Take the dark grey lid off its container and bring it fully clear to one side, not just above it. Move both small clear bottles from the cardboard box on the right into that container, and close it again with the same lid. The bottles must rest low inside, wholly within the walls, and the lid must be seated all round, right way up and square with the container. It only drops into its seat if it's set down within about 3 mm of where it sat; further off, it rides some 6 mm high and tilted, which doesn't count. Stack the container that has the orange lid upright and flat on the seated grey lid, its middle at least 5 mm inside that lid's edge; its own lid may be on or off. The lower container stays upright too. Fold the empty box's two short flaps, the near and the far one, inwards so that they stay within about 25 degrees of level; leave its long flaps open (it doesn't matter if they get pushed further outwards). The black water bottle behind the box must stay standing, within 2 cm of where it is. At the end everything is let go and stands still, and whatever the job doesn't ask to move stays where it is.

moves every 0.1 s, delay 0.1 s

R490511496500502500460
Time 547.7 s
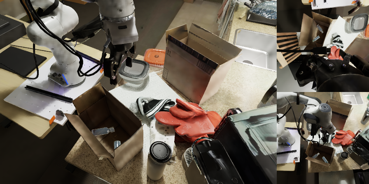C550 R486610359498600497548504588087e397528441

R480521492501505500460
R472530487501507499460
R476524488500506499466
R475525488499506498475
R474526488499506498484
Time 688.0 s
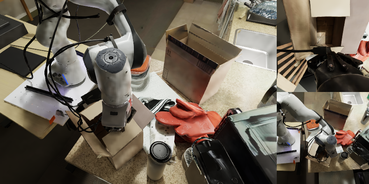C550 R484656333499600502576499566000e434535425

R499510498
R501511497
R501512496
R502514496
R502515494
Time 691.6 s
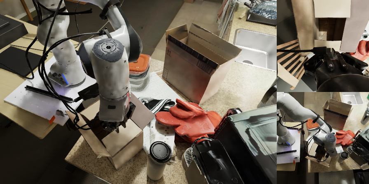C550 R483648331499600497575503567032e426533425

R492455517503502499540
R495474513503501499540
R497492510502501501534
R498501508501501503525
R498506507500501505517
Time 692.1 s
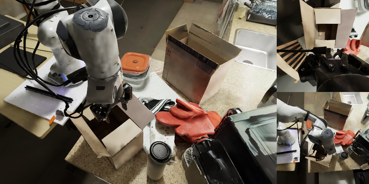C550 R481633334504600500575497566075e407530424

R498506507500501505508
R499505505500501504500
R498503502
R498502499
R498501497
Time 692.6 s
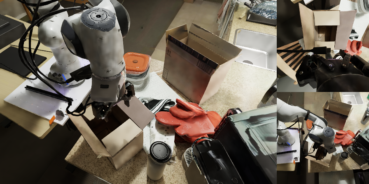C550 R481634336500600500575500566087e407530424

R498500497
R499500498
hold
hold
hold
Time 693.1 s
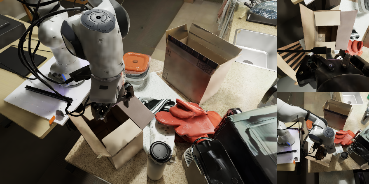C550 R480635336499600500576501565087e407530424

hold
hold
hold
hold
hold
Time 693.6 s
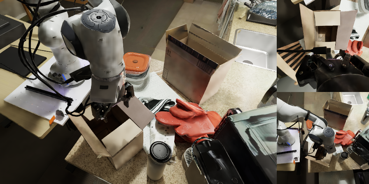C550 R480635336499600500576501565087e407530424

hold
hold
hold
hold
hold
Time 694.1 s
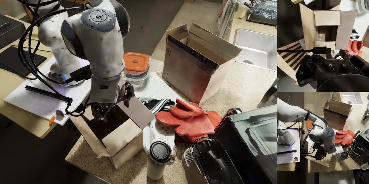C550 R480634336499600500576501565087e407530424

done
